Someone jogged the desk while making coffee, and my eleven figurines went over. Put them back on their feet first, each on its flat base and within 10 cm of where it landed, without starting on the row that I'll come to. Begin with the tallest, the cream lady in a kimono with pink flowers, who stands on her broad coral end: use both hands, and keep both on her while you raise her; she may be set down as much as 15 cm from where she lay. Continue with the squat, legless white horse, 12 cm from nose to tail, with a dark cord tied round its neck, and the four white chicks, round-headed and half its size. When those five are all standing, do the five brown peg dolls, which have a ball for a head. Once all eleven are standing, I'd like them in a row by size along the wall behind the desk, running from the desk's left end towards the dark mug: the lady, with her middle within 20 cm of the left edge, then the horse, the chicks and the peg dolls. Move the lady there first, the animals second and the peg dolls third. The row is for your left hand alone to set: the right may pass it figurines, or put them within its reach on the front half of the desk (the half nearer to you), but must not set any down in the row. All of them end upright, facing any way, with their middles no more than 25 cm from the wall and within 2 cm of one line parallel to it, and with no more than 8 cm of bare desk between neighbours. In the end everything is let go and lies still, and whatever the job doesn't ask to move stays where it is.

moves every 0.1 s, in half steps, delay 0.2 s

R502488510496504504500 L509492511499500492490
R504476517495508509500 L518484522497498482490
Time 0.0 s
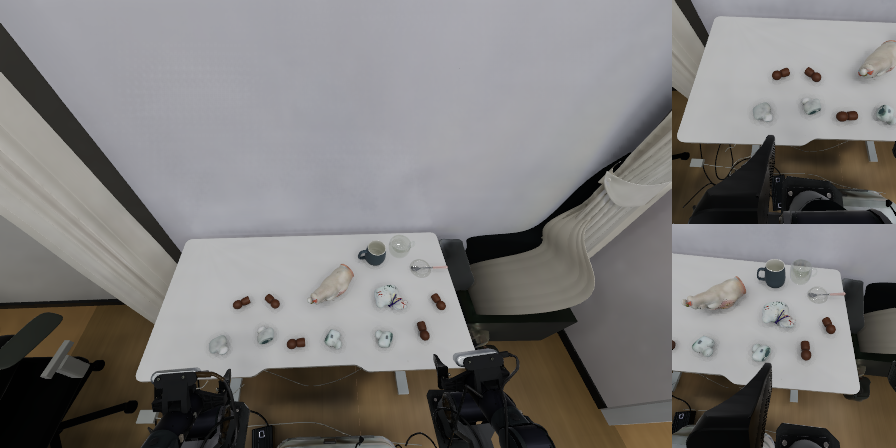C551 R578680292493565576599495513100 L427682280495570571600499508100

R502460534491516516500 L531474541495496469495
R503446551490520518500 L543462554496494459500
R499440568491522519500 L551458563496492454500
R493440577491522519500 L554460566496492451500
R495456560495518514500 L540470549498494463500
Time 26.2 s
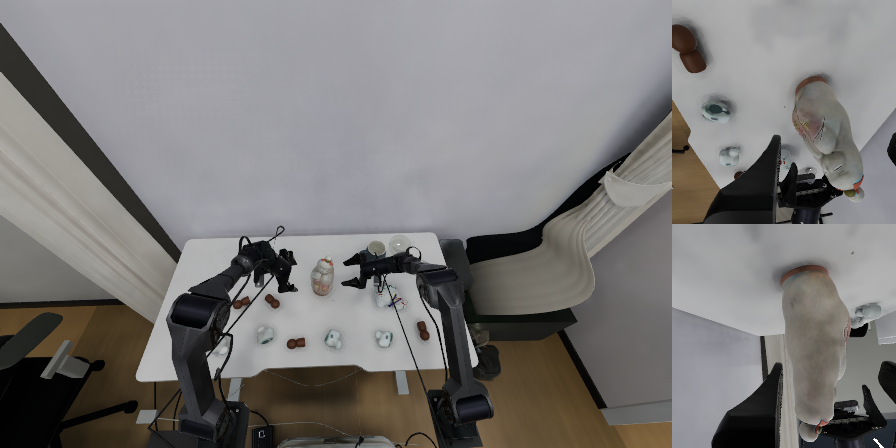C551 R512733373413549506488492401082 L466717360532593514493487599090

R552520490490514475500 L440528471510532519500
R545518492492512479500 L447524475508528518500
R552520490490514478500 L443526474508530518500
R556520488491514476500 L439528470507532519500
R550518488492514479500 L447524475507528517500
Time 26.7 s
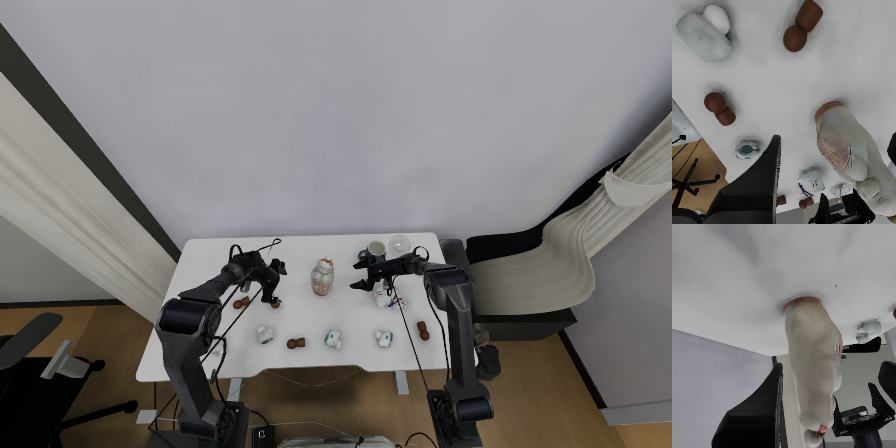C551 R522735371422562510478489403082 L454722352524596512516483597090

R554518487493514478500 L442526472505530515500
R559518485491516476500 L439528470504532517500
R552518487493514478500 L444524472505530515500
R556518485493514478500 L441526470504532517500
R561516482494514476500 L437528468502534515500
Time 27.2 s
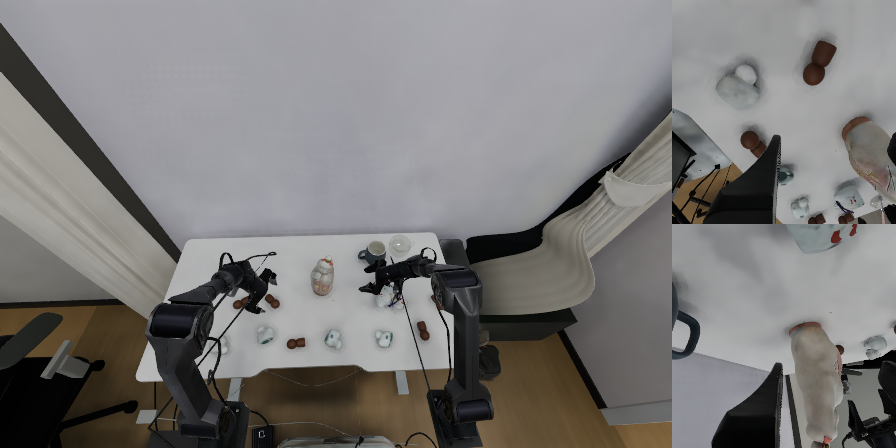C551 R532737368432572514468488406082 L442728345516598510536485592090

R556514482494514479500 L440526471501532514500
R558514482494514479500 L437528468501532514500
R563514481496516478500 L436530467500534516500
R560514481496514478500 L440528468501530514500
R561514479496516478500 L438530467499532513500
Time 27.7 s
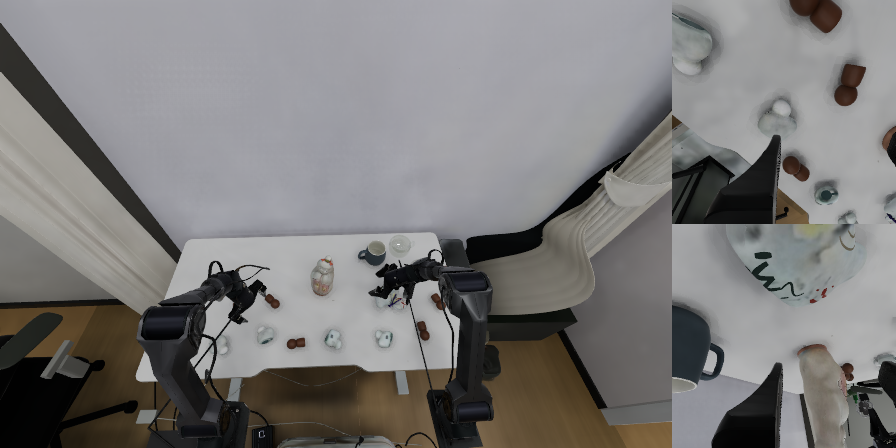C551 R542739364442580517459490409082 L431732338510599506554489584090

R562514478499516477500 L435532464498532511500
R558512479499516480500 L438530467496530510500
R560514481500516479500 L435534464496532510500
R562514478499516477500 L434538460494532510500
R558514479500514479500 L441536461493530507500
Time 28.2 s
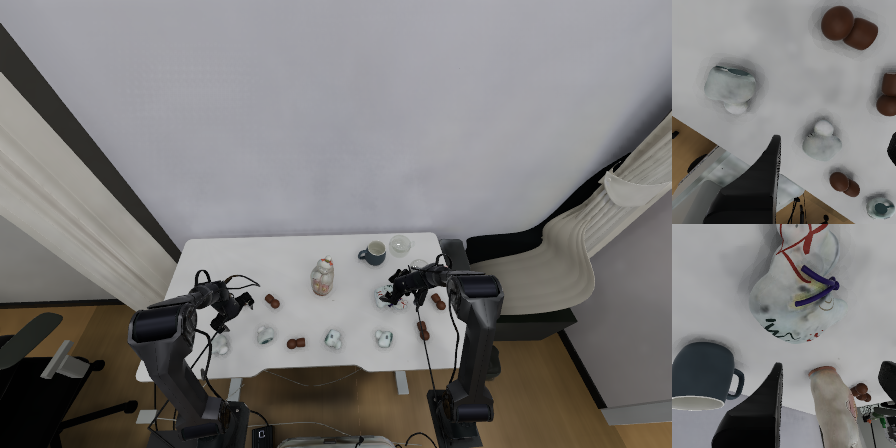C551 R554740359457588521448495415082 L417738330504600503571495570090

R555518480499514480500 L442536462493528507500
R550520483500512482500 L447534466495526506500
R546520484500512484500 L451532468495524503500
R540516488502510486500 L459528471495520503500
R528510493501506490500 L476520482496514502500
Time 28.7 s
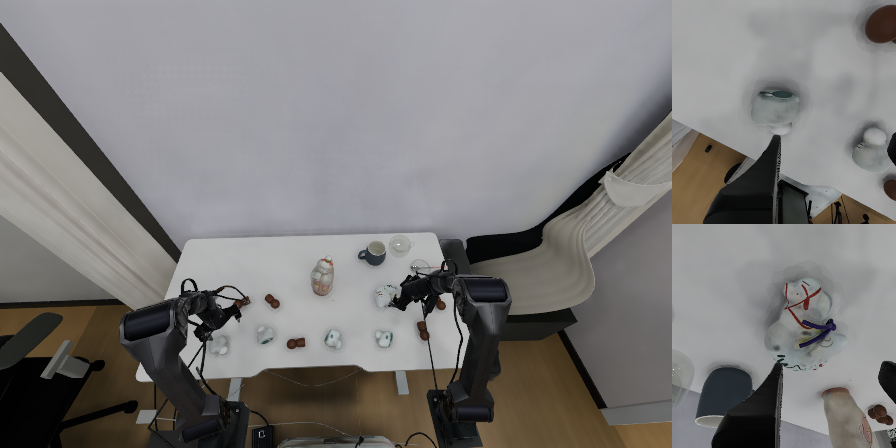C551 R562743355468592523441500419082 L406743324500600500581500559090

R518512497502504491500 L482518484496512502500
R514514499501502493500 L484516485497510500500
R513516498501502493500 L482518484497510500500
R511518496 L484516485497510500500
R511520496 L485516487497510500500
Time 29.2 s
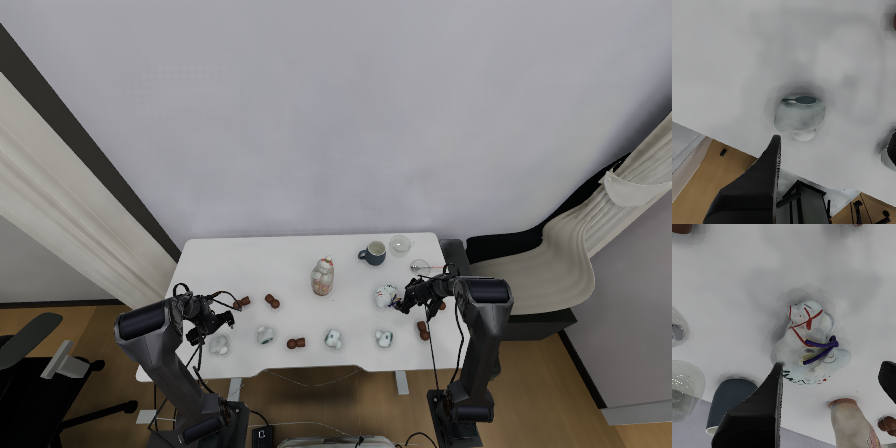C551 R565744354472593526439504421082 L401745321499600498585502553090

R510522495 L485516487497510500500
R511524494497502495500 L488516487499510501500
R509522492497502495500 L489516488499508501500
R508518494497502495500 L494512492
R505516494 L498510493
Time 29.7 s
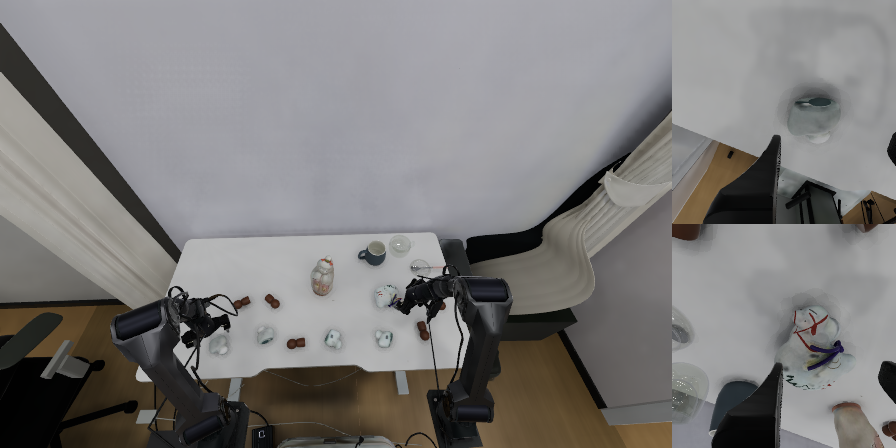C551 R566746354473593526439504421082 L398746319498600498587502549090

R505514494 L501510496
R505514494 L501510496
R502514494 L501510496
R502510494 L501508496
R501506496 L501506496
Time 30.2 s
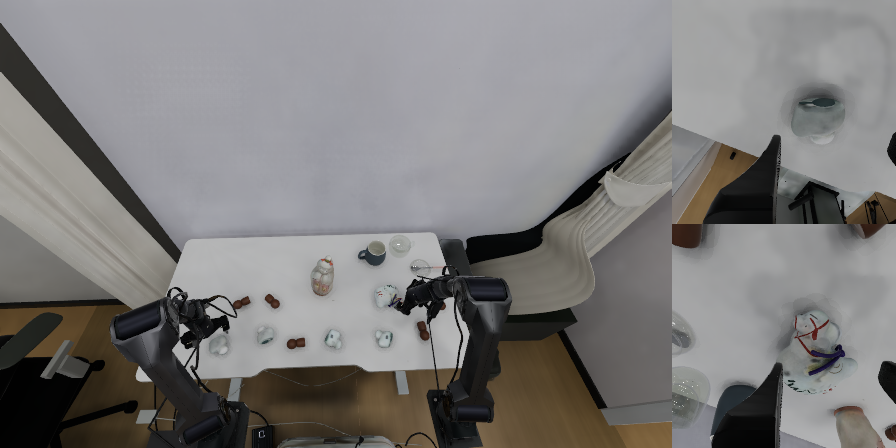C551 R567747354475593525438505422082 L398747319498600498588503548090

L501504499
hold
hold
hold
hold
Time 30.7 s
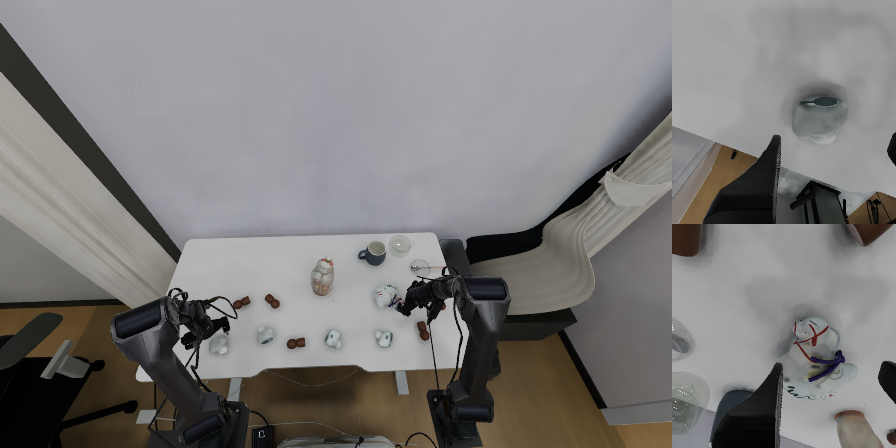C551 R567748353475594525438505422082 L398747318498600497588503548090

R497512503 L500516497499494499500
R495526506499502501500 L500532494499490499500
R491540510 L500546494500488500500
R488544519501504501500 L498554496501486501500
R486542525 L499552499501490501500
R486540528 L497548500501492501500
R487534526 L497538500
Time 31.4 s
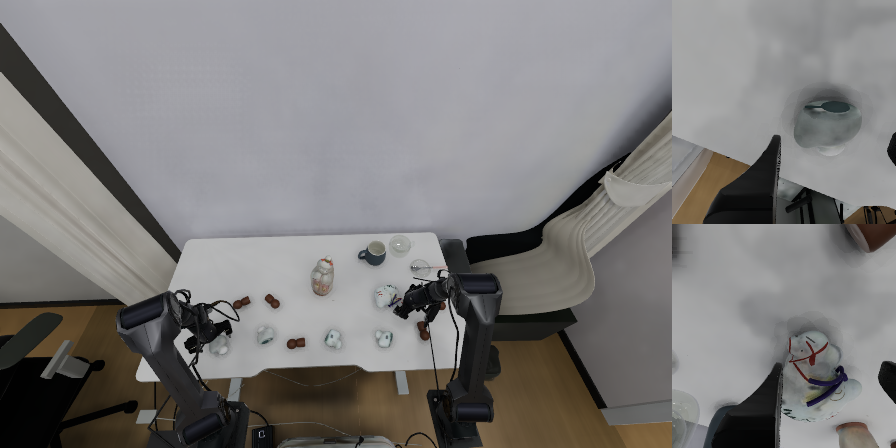C551 R566757353476594523437503423082 L398757317499600496585503552090

R489530525 L497532503
R493520520 L496522504
R494514519 L496516507
R497506516506500500460 L495508509503498500460
R497500516506500500460 L495504509503498500460
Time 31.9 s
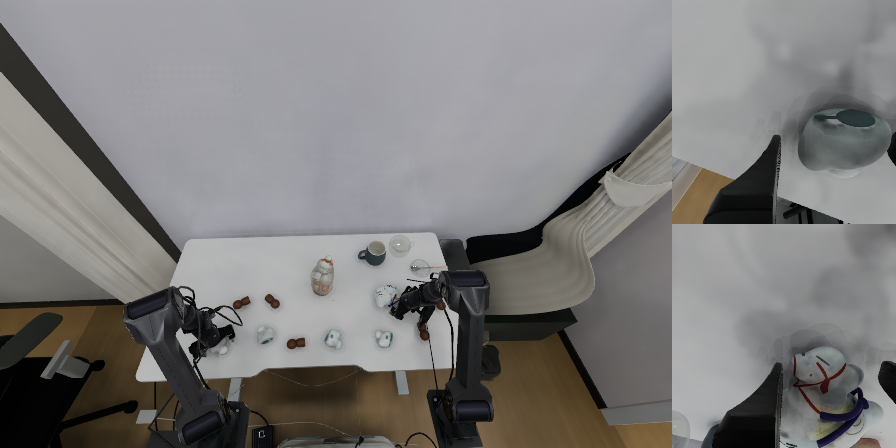C551 R564763355476594524436503423075 L398763316499600496585503553084

R498496514504500498460 L494500510503498500460
R498496511503500500460 L494498510503496500460
R498496511503500500460 L494498510503496500460
R498496511503500500460 L495498512501496501460
R499478510 L496492510
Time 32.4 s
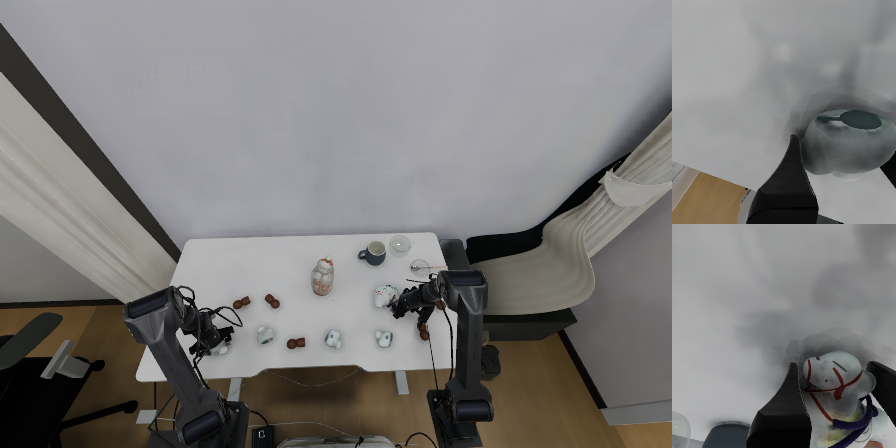C551 R564764356476594525436504423058 L398764316500600496585502553063

R499462507 L499484504
R495448509507488493490 L500478500
R491442510512476484490 L500472500
R492456506509478487490 L501478499
R490466505510476482490 L501476496499502499490
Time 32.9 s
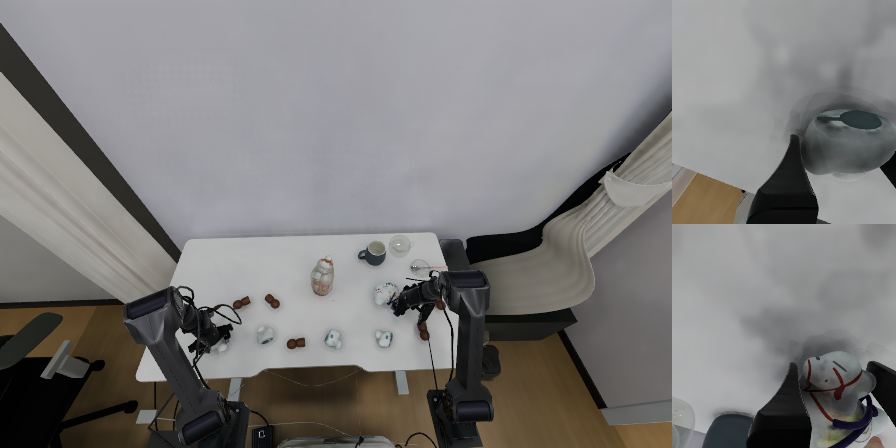C551 R564758357480594526443510419058 L397761318498600498584502554063

R490472505513472479490 L501472493
R493472507516470476490 L497468495499506499490
R492474509514470478490 L495470493497506500490
R493476507512474481490 L495474490497506500490
R496482507509482487490 L497480492
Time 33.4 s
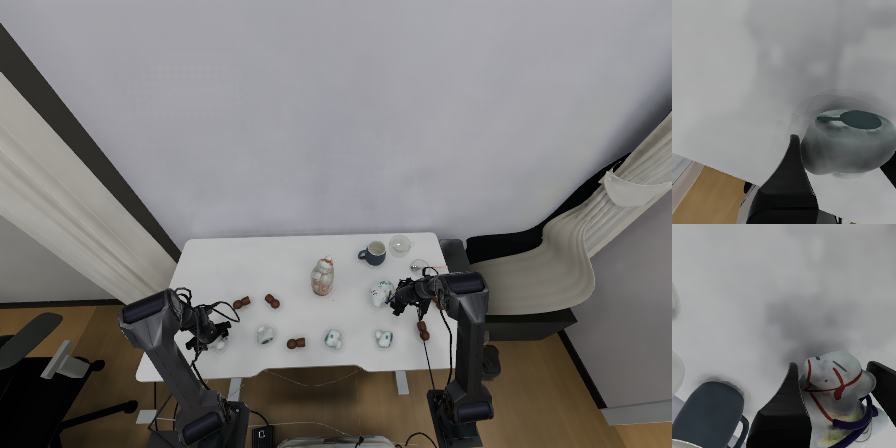C551 R561754358486595529459521411058 L396758318498600499585502552063

R496482504508484488490 L494482492497506500490
R496482507508484488490 L491482492497508500490
R495480509510480485490 L490482494499510499490
R495482509509482487490 L488482495499510499490
R498484506506490490490 L493486499500506500490
